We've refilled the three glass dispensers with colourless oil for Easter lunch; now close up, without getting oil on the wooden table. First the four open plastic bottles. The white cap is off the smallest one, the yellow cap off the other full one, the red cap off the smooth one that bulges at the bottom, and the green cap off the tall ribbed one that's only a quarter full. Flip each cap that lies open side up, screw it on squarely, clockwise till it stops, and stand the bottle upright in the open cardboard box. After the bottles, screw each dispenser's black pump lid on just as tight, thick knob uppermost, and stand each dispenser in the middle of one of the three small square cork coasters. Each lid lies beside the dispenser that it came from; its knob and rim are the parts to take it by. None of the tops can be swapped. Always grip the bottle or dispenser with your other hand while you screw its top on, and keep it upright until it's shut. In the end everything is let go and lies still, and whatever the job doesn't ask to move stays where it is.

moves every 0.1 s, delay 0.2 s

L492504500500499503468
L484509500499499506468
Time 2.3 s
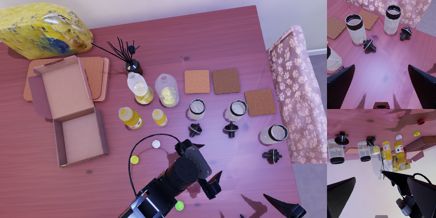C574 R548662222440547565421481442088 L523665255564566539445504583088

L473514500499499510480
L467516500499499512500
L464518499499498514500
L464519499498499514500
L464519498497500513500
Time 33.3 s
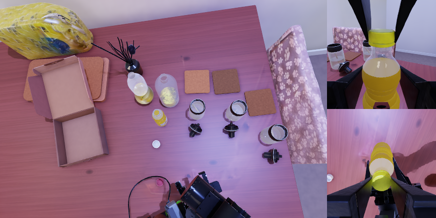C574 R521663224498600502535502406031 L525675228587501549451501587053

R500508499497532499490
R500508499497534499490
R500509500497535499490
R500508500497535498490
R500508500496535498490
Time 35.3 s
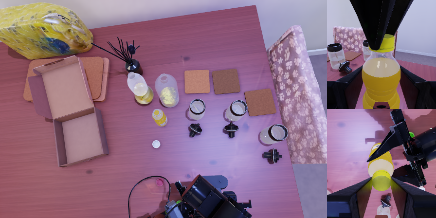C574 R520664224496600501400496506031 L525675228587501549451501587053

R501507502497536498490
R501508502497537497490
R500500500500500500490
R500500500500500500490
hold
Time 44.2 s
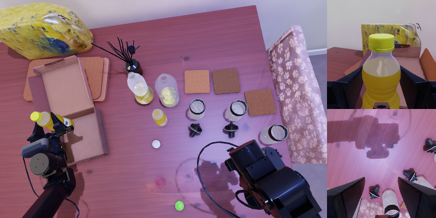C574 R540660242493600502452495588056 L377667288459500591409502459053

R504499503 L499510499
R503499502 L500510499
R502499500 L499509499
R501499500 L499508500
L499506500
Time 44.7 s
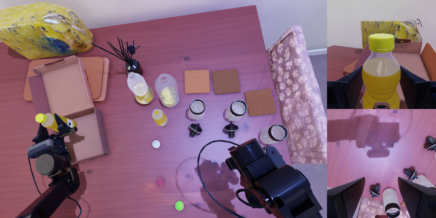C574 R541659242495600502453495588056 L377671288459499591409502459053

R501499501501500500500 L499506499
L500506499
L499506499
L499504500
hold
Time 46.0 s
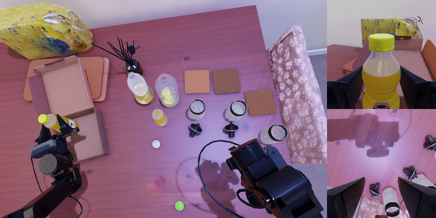C574 R541659242495600503453495588056 L377674288459498591409502459053

L500500500500500500517
L500512499495500498500
L503515494494500498500
L505511489496500499500
L509505479
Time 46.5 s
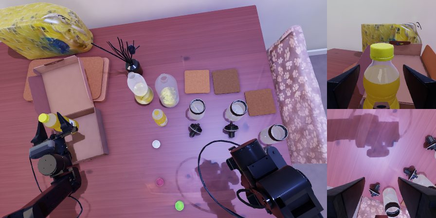C574 R541659242495600503453495588056 L377671288459495591409502459071

L513503471
L520504469496500499500
L525506472492500497500
L517506484494500498500
L519512487490500496500
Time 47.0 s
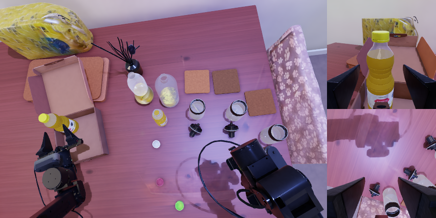C574 R541659242495600503453495588056 L385673276459501591409502459071

L526515486485500495500
L525514488486501495500
L524519486485500494500
L528520484483499493500
L526515486485500495500
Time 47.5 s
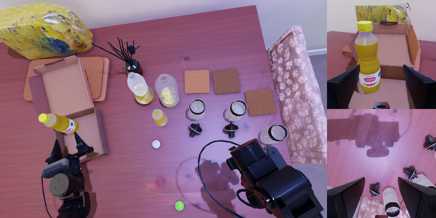C574 R541659242495600503453495588056 L396676270461518590408501460071

L525517485484500495500
L528517484483499494500
L525514486486499494500
L524515484485499494500
L528515482484499494500
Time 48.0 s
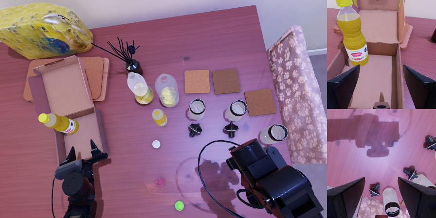C574 R541659242495600503453495588056 L409681265464538585408501461071

L525512485486500495500
L524514483485499495500
L528513482484499495500
L524511484486499496500
L523512483486499496500
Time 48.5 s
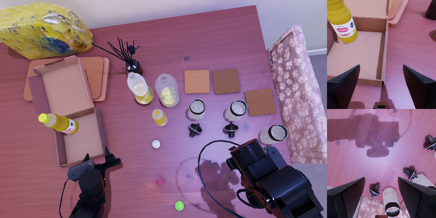C574 R541659242495600503453495588056 L422686259469558575408501462071

L527512482484499495500
L524510484486499496500
L524511482486499495500
L528512481484499495500
L525510484486500495500
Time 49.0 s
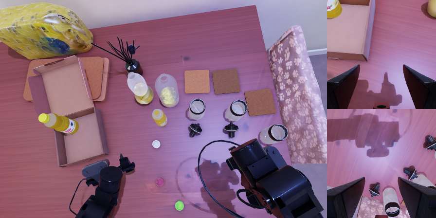C574 R541659242495600503453495588056 L436691252475576560407500462071

L525511482486500495500
L528511480485500495500
L525509483486500496500
L525509482486499496500
L528510481484499495500
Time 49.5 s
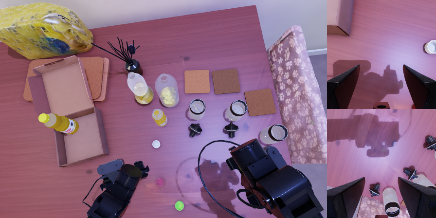C574 R541659242495600503453495588056 L450695246484589542407500463071

L524509482486500496500
L524509482486500496500
L526509481485500496500
L524509482486500496500
L519507484487500497500
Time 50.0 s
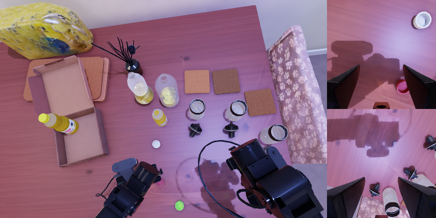C574 R541659242495600503453495588056 L463700239492597523407501464071

L516506486489500498500
L514505488491500499500
L510504489492500500500
L507503491493500500500
L505503492494500500500
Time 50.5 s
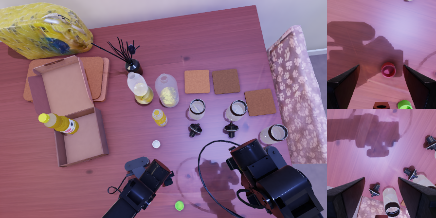C574 R541659242495600503453495588056 L471702235497599510407501464071

L504503492495500500500
L504502492495501500500
L504502493495501501500
L505502493495500501500
L502502493496500501500
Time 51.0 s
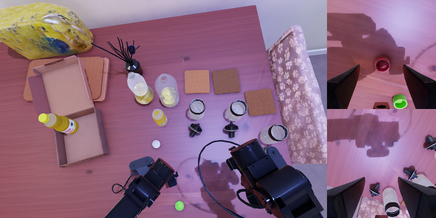C574 R541659242495600503453495588056 L475703233500600504407502464071

L499501495
L497501496
L497501496
L497501496
L496501496
L497501497
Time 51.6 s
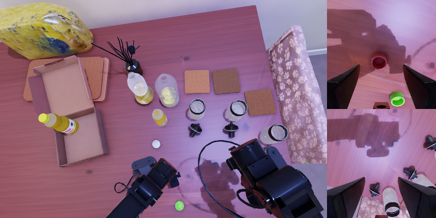C574 R541659242495600503453495588056 L477704232501600501407501464071

L498500498
hold
hold
hold
hold
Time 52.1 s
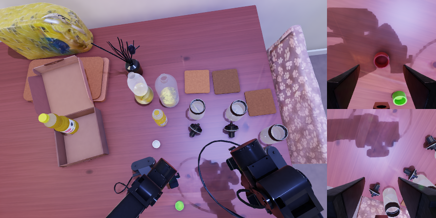C574 R541659242495600503453495588056 L476704231500600500407500464071

L500504500
L500507500
L500510501
L501509502
L501509501
L500508501
L500506501
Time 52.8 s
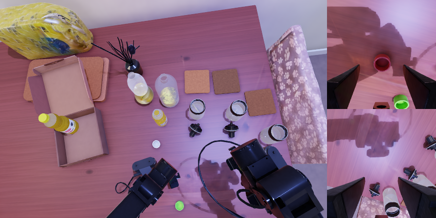C574 R541659242495600503453495588056 L476707231499600499407499464071

L500506501
L500506501
L500505501
L500502501
hold
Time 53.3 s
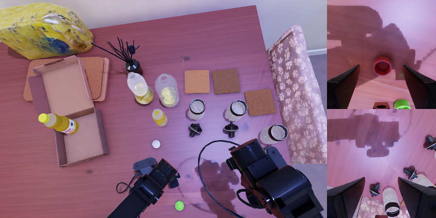C574 R541659242495600503453495588056 L476710231499600499407499464071

hold
hold
L500500501500500500460
L500500501500500500460
L500500501500500500460
L500500501501500500461
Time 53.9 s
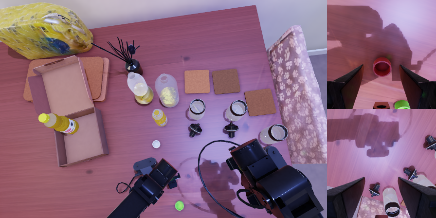C574 R541659242495600503453495588056 L476710231499600499407499464039

L500500501501500500473
L500500501500500500473
L500500501500500500473
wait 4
R499500500502498500500 L500498500
R498501501504496500500 L500496500
R496501503509491501500 L500492499
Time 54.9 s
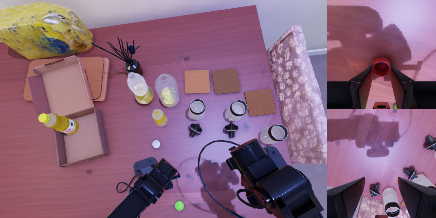C574 R541659242495600503453495588056 L476710231499600499407499464028

R494502505513488501500 L500489499
R493502507516485502500 L502486501501501496490
R492502508517484502500 L504485503502502492490
R492501508518484502500 L509483506503504486490
R492500509518484502500 L513484507504505481490
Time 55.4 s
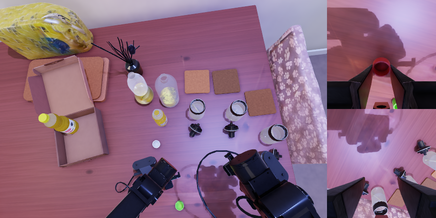C574 R539660243491598517440481578056 L476706232502600501406502465028

R492500509518484502500 L514485507504506481490
R491500509518483502500 L513487507503506483490
R491500509518483503500 L513488506503505485490
R490499509518484503500 L512488506503505485490
R490498508518484503500 L512487506504505485490
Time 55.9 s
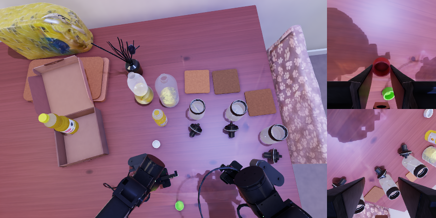C574 R537662244481591538425462554056 L481700236526596506408526471028

R489497508518483503500 L512487506504505484490
R488497507518483503500 L513487506504505484490
R488497508518483503500 L513487506504505484490
R489497508519483503500 L513486507504505485490
R489496507519483503500 L513485507504506485490
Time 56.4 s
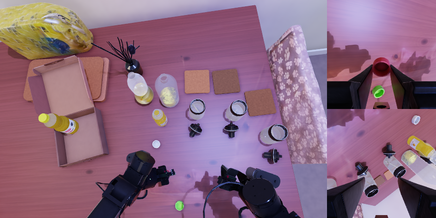C574 R534664247466577554417449520056 L485696240548587509415548478028

R489495507519483504500 L512485506504506484490
R489494507519483504500 L512486505504506484490
R488494506519483503500 L512485506504505484490
R488493505519482503500 L513484506505505484490
R489494505519482503500 L512484506505505484490
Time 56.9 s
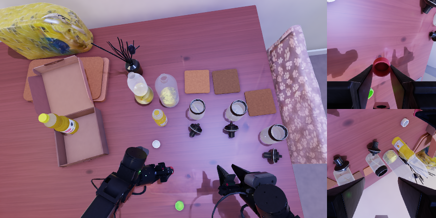C574 R531666248449561561418444487056 L489691243565575510426566486028

R489493505520482503500 L512484506504506484490
R488493504520483504500 L512484506504506484490
R488493504520483504500 L512485505505506484490
R489494504520482503500 L512485505505506484490
R490494503520482503500 L511484506504506484490
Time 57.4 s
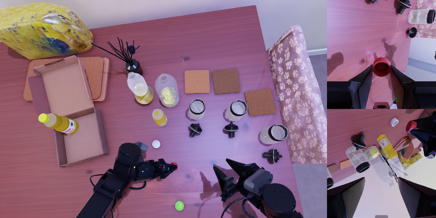C574 R528667250434545560426448458056 L493686247579560510440580493028

R489494502520482503500 L511483506504506484490
R489494502520482503500 L511483505504505484490
R490494502520482503500 L511483504504505483490
R491495501520483503500 L510483504504506483490
R491496500520483503500 L510483505504506484490
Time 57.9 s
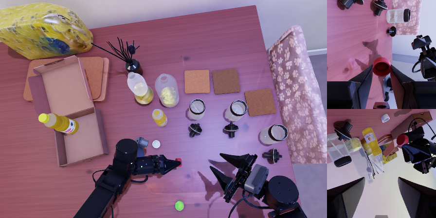C574 R525668252418528551442459429056 L497681250591541508459591501028

R491496499520482503500 L509482504505506484490
R491497499519482503500 L509482504505506484490
R491496499520482503500 L509482503505506484490
R492496499520483503500 L509483503504506485490
R493496499520483503500 L508484501504506486490
